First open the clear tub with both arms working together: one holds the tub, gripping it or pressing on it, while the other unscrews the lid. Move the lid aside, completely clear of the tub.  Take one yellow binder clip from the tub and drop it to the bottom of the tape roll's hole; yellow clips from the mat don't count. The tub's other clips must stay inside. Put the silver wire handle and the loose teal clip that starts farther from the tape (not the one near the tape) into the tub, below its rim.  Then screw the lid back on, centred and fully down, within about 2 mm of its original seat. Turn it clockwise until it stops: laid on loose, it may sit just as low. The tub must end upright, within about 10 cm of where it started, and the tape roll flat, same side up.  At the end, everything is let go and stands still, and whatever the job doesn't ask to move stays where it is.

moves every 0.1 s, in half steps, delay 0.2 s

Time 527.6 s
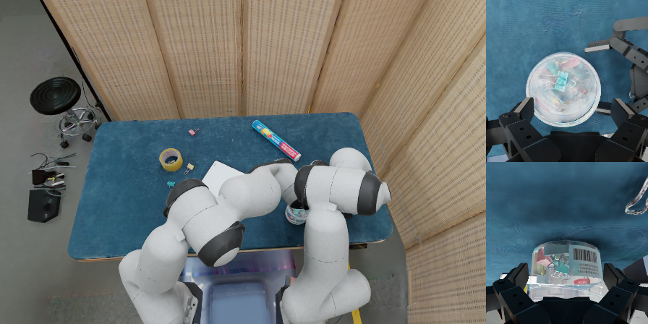C560 R574804366421561500499500400085e562670330 L567788364501600501598499481085e479666309

R509510498 L499508506
R502506500 L502504500
hold
R496498501 L502498499
R496496501
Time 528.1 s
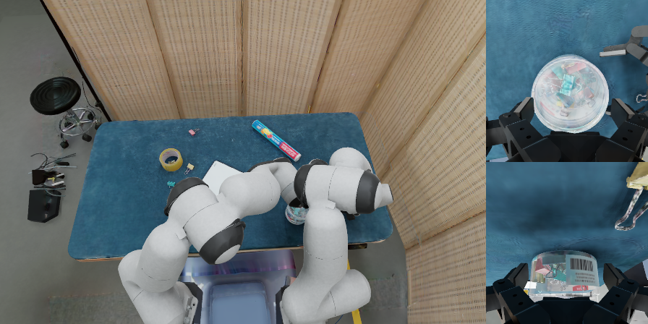C560 R577806365422562500499499400085e562672332 L565790365500600500598500482085e479666310

R496496499
R494496499
R494496499
R494496499
R496496499
R496496499
R496498499
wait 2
L498500500500494500500
L498500500500488500500
L496504501500476500500
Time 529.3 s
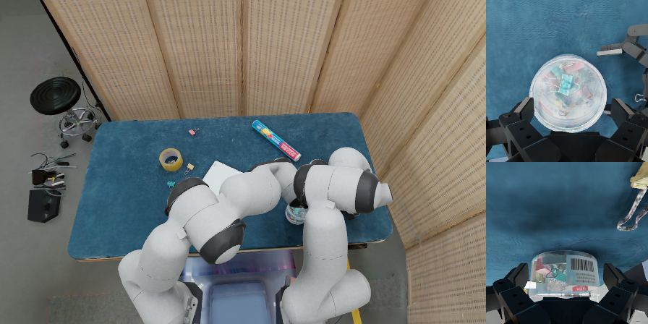C560 R577807365421562500499499400085e562672332 L566790365500600500598500482085e479667310

L496506501500466500500
L498510500500456500500
L499514498498452500500
L501518494499454498500
L502520492499456498500
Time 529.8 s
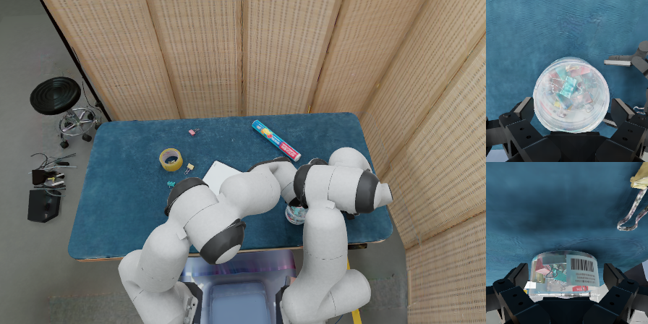C560 R577807365421562500499499400085e562672332 L565790367499600501600501500085e480667310

R498498501 L504524493497464497500
R496496501 L506524491497470495500
R491496502 L508526492497480495500
R489496503 L510524492498484493500
R485496504 L511524490496490493500
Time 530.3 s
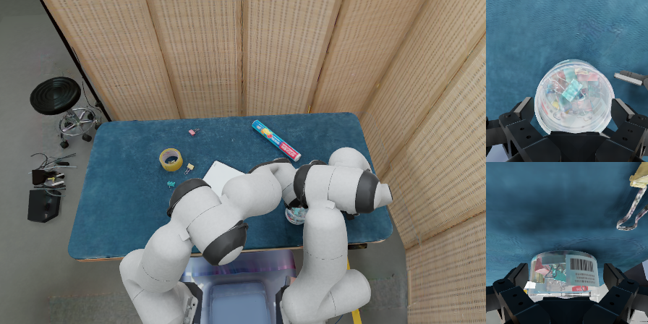C560 R576807365421562500499499400085e562672332 L563792367497600501597503523085e481668310

R482498506 L511524490496494493500
R485500504 L509524490496496493500
R485500503 L509526490498496493500
R489502502 L507524487498496493500
R492502500 L505522487498496493500
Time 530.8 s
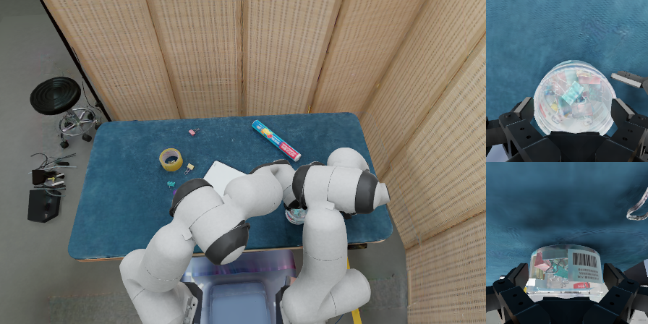C560 R573806365421561500500500400085e561671331 L563795367497600501596503527085e482669311

R494502501 L503518486496496493500
R496502501 L502516484496498493500
L502516484496508493500
L502518484496518493500
R498500500 L501518486495534495500
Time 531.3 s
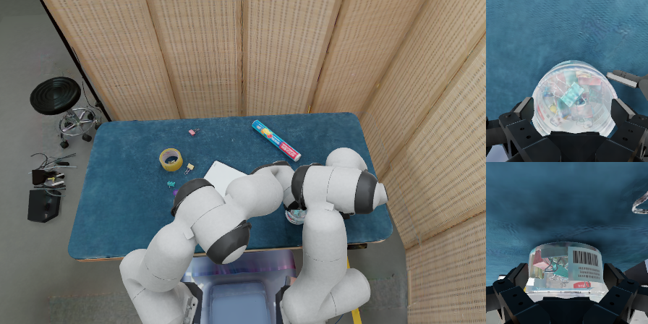C560 R572806365421561500500500400085e560670331 L563797367497600502596502527085e483669311

R498500500 L501518486495546495500
L501520486495544495500
R498500500 L501520486495536495500
L501520486497524495500
L501520486497516495500
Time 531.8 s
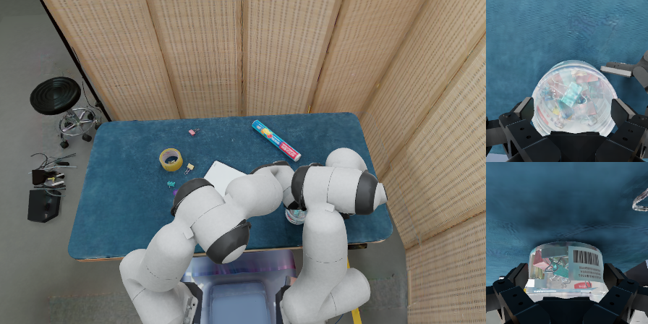C560 R571806365421562501499500400085e560670330 L564797367498600501600502508085e483669311

L501520486497510495500
L499520485497508495500
L499520485497506495500
L499520485497506495500
L499518485497504497500
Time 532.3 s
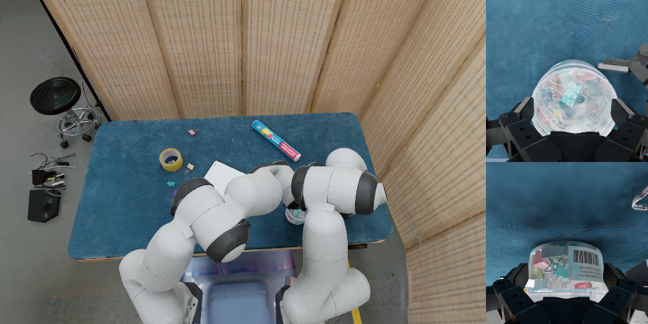C560 R571806365421562501499499400085e560670330 L564797367498600501600502501085e482669312

L499518487
L499518487
L499518487
L499518487
L499518487
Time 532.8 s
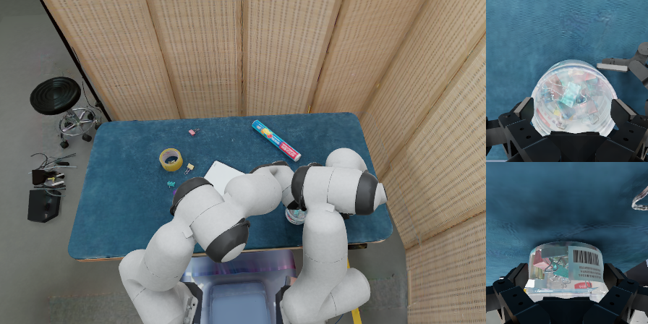C560 R571806365421562501499499400085e560670330 L564797367499600501600501500085e482669312

L499518487
L499518487
L499518487
L499518487
L499518487499506498500
L499518487499510498500
L499518485499538498500
L499518485498562500500
R498500500 L499518485498596500500
L499518487498620500500
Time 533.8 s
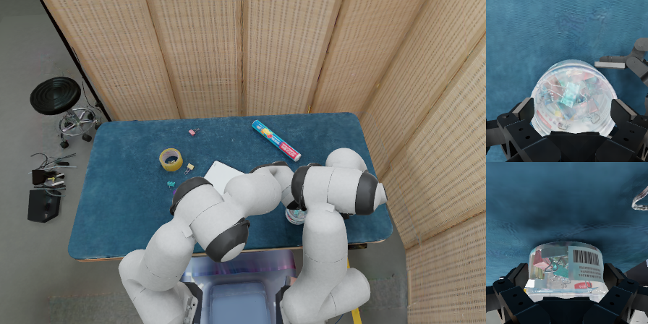C560 R571806365421562501499499400085e560670330 L564797367500600501600500490085e482669312

R496500499 L499518487498636501500
L498520491498644501500
R496500499 L498520491498646501500
R496500499 L498522493498646501500
R494500501 L498522493500644502500
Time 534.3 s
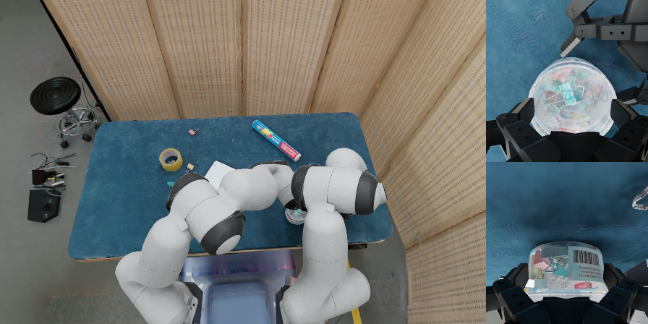C560 R571806365421562501499499400085e560670330 L565797366501600501562500422085e479670316

R494500501 L497522495500642502500
R494500501 L495522495500636502500
R496500501 L493522496498630501500
R498500501 L490522500498622501500
R498500501 L489522502499616504500
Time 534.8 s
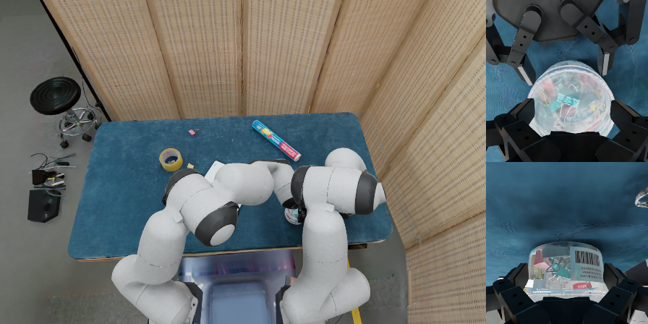C560 R570806365421562500499499400085e560670330 L565798365501600501475501403085e476670321

L487522501499614504500
R500500502 L487522501499612504500
R498498501 L490522500498610501500
R496498501 L489520502498608501500
R494498501 L489520502498606501500e490514524
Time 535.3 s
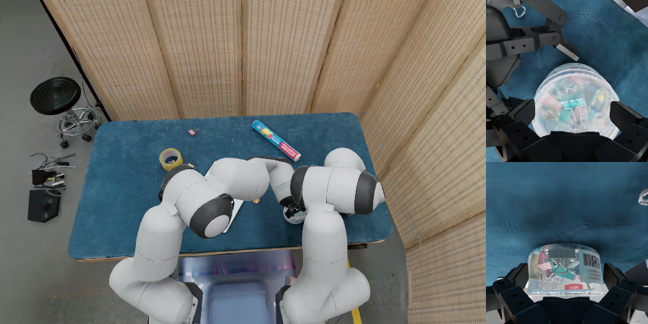C560 R570806366421562499500499400085e559670330 L564798365501600501416501446085e472671325

R491498502 L489520502498606501500e490514522
R502492500 L489510502500592502500
R512488501 L492498500500580502500
R537474501 L492474500500554502500
R558462500 L489452502500536502500
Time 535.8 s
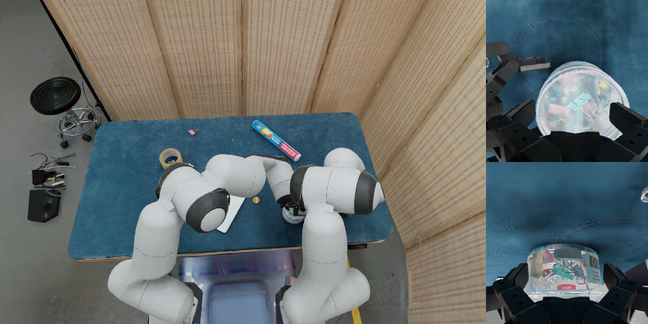C560 R569806366421562499500499400085e559669330 L563799365501600500400501509085e470672328

R570456498 L489426503499518504500
R571454503 L486404509501510504500
R556464505 L486402509501504504500
R540476505 L488410505
R526486504 L490436500
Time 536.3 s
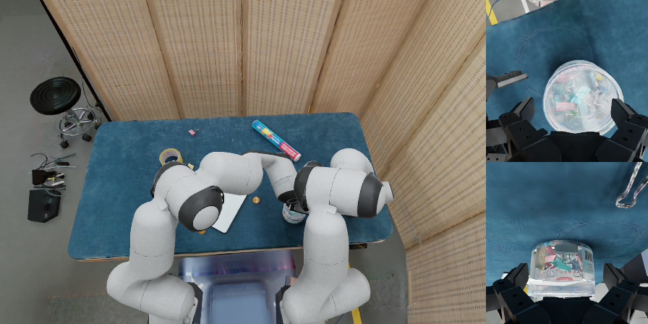C560 R576801365422562501499500400085e561668328 L563791365501600500404501528085e466670328

R518492500 L490460498
R516494500 L491478496
R516494500 L491486496
R516494500 L491488496
R516494502 L491488496
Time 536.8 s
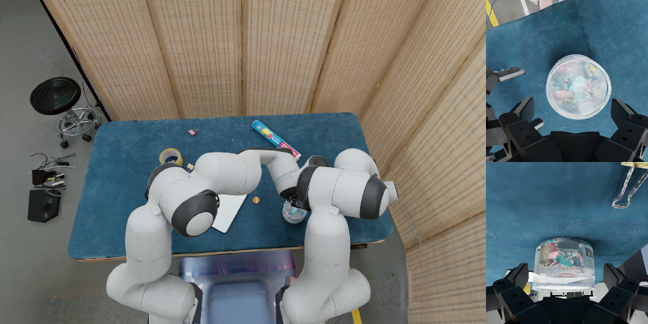C560 R578800366421562502498500400085e563667327 L563783366501600502404500529085e464666324

R514496501 L492488498
R510500500 L496488501
R504504499 L498490501
R500506498 L500492500
R499506498
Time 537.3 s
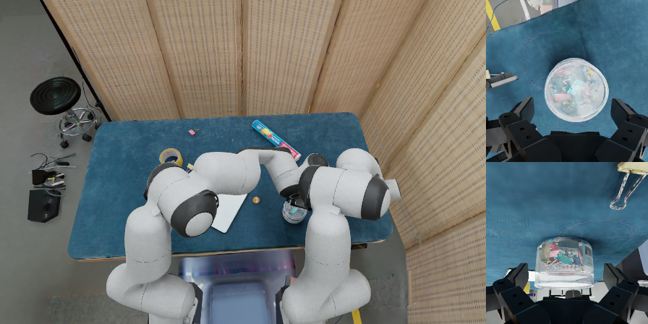C560 R581798366421562501499500400085e564667327 L562782365500600499404500529085e464666324

R499506498
R499506498 L500504498
R499506498 L500504498
R498506500 L502504499
R498506500 L502504499
R498504500 L502504499
L502504499
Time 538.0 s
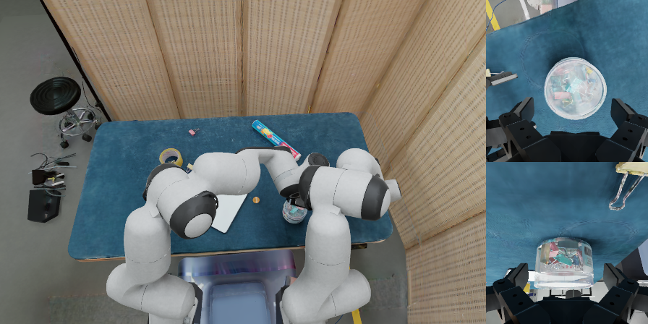C560 R581798366421562501499499400085e564667327 L562781365500600499404500529085e464665323

L502504499
L500504498
L500504500
L500504500
L500504502
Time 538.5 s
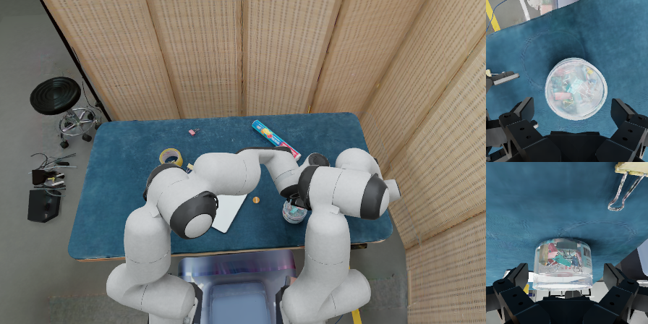C560 R580799365421562500499499400085e563668328 L562781365500600499404500529085e464665323

L500504500
hold
hold
hold
hold
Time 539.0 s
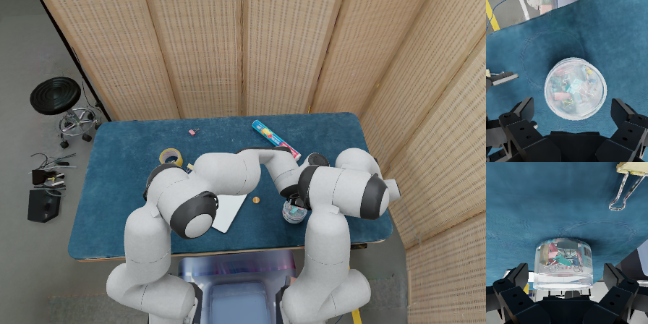C560 R580799366421562500499499400085e563668328 L562781365500600499404500529085e464665323

hold
hold
hold
hold
hold
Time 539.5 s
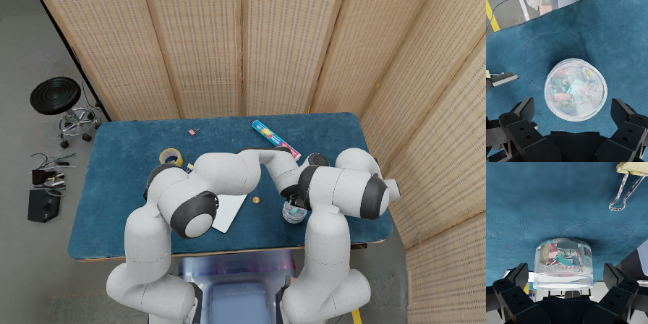C560 R580799366421562500499499400085e563668328 L562781365500600499404500529085e464665323

done
